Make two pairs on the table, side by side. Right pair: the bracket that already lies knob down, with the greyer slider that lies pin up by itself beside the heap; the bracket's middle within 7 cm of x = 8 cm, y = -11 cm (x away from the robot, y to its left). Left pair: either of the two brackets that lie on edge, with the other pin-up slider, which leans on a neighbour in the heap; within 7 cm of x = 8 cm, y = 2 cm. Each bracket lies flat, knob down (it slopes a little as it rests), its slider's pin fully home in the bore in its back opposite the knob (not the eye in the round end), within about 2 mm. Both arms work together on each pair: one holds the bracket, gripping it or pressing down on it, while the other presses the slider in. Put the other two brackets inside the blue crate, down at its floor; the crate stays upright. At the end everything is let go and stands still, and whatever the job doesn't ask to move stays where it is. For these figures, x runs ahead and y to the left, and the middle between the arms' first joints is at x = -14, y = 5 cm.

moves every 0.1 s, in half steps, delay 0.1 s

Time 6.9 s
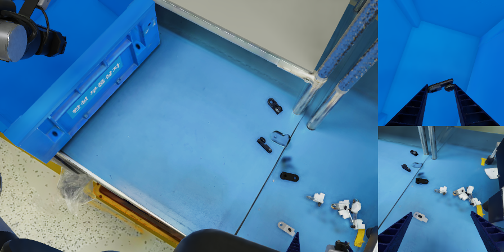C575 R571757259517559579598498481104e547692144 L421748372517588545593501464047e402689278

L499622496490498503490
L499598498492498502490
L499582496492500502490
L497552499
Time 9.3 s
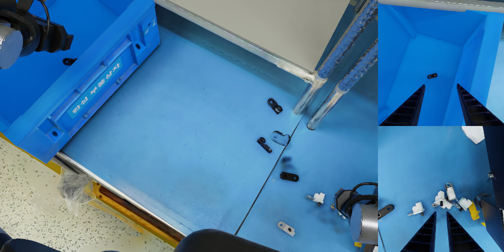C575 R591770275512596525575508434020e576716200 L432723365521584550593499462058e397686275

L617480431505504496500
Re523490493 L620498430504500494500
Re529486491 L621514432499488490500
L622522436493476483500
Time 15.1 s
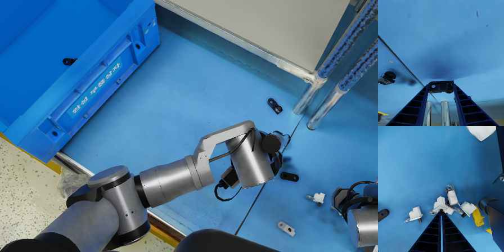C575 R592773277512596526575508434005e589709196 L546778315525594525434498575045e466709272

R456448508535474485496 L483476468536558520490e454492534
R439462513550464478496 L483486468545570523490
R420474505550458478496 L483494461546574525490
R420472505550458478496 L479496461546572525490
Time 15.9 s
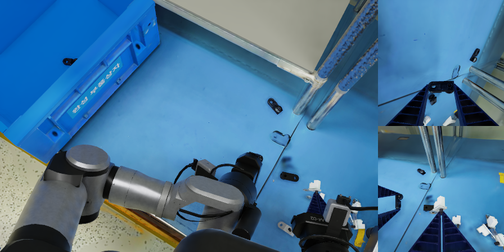C575 R568755283508550586599506487005e575703162 L539773302535577553528437573045e449707281

R434484502544464480496 L481498462546572525490e464490512
R440484502544466480496 L479502461547572527490e463490510
R453488503536472482496 L480506456544570526490
R463492501527478487496 L481504460544570526490
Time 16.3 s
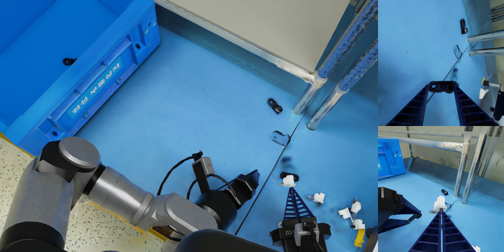C575 R553749285488518598598490514005e562704156 L535772294551566556568430522045e443704285

R476492504520486491496 L480504462546570525490
R486494502513492494496 L480506462548572525490e464484512
R494498500506496498496 L479508461546572525490e457490503
L476510459543566524490
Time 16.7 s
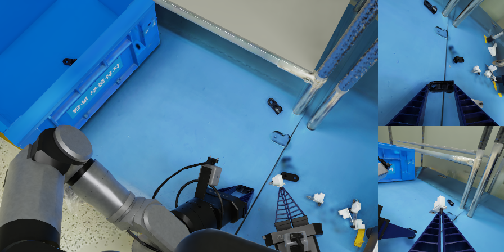C575 R549748285479507598596481521005e558706158 L532773286567559546575447459045e438698289

L480506462543564522490
L481504468540560521490e476480512
L486516477530546516490e469498495
L490526482518530511490
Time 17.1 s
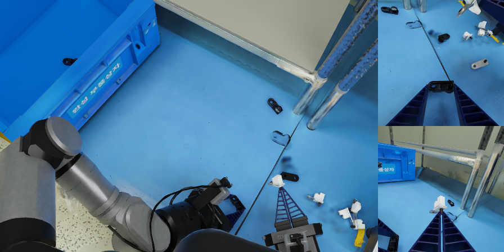C575 R548748285479506598596481522005e558707158 L528775279575559531551477417045e434694292

L494526496510514505490
L498524501e477526474
L498516501e475524474
L497504505
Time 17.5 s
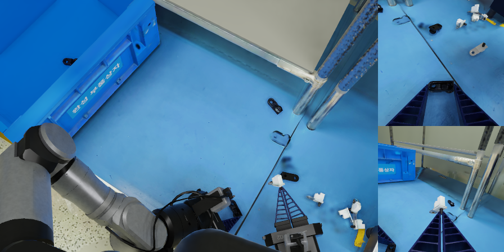C575 R548748285479506598596481522005e558707158 L528780277576559526543484411045e431697290

L502498506
hold
hold
hold
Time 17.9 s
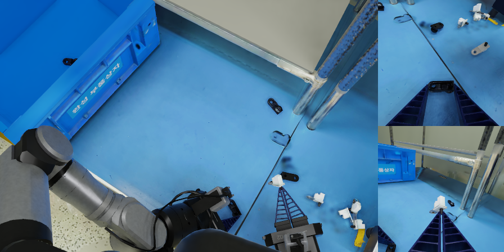C575 R548748285479506598596481522005e558707158 L527780277576559527544484412045e430698288

hold
hold
L500500500500500500514
L500500500500500500512
L500500500500500500509
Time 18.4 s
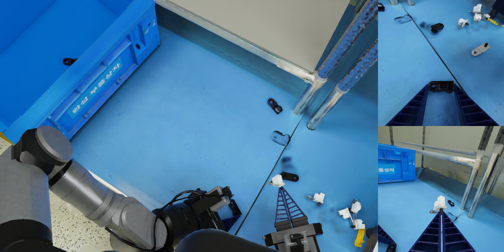C575 R548748285479506598596481522005e558707158 L527780277576559527544484412051e430698288

hold
hold
hold
L493486498
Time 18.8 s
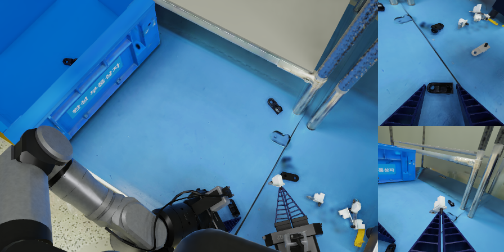C575 R548748285479506598596481522005e558707158 L527780277576559527544484412056e429697289

L486472496
L487438500484498497500e450468508
L487414506469496495500e436444516
L512392532444490489500
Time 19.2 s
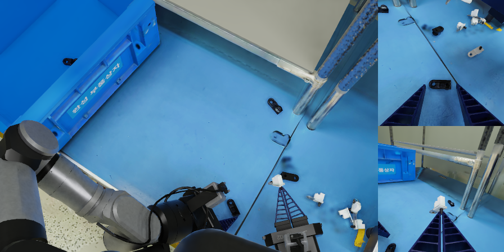C575 R548748285479506598596481522005e558707158 L524772277576561523545477414056e424691291

L535386543424488485500
L558394557425486488500
L569416551425488497500
L566442542440490502500
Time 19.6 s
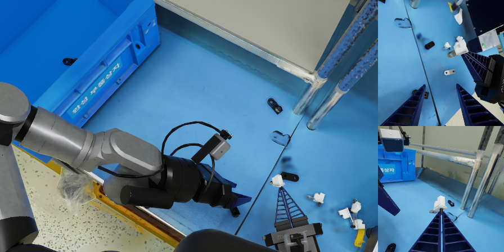C575 R548748285479506598596481522005e558707158 L532752284579561495549432445056e423671300

L558462536456492506500
L535482518470496505500
L520490517484498503500
L506500506490500503500
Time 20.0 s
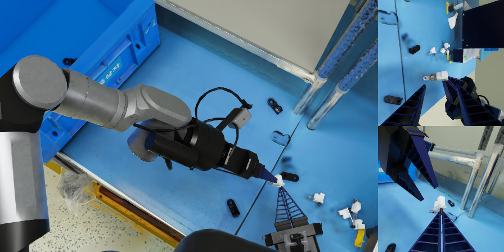C575 R548748285479506598596481522005e558707158 L542744289579559480552420471056e438657306

L503502503
hold
hold
hold
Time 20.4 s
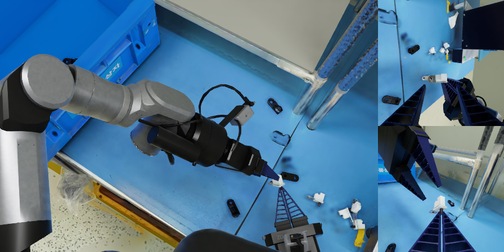C575 R548748285479506598596481522005e558707158 L543744290578559479553420472056e441656306

L511510494501502502477
L524518490501506504477
L527520491501504502488
L523518495
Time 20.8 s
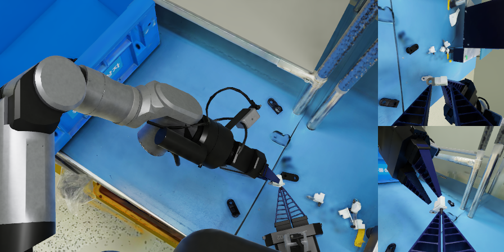C575 R548748285479506598596481522005e558707158 L546746289577560477553420471034e445656306

L513512496
L506502498
hold
hold
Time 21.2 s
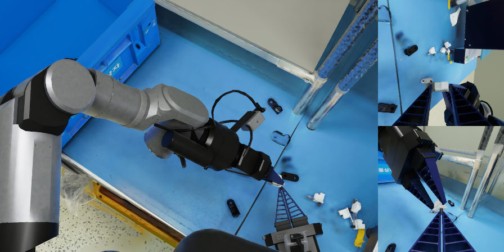C575 R548748285479506598596481522005e558707158 L548748288577560477553421471034e448658306

hold
L501500502500502500467
L501500502500502500467
L500500500501500502479
L500500500501500502479
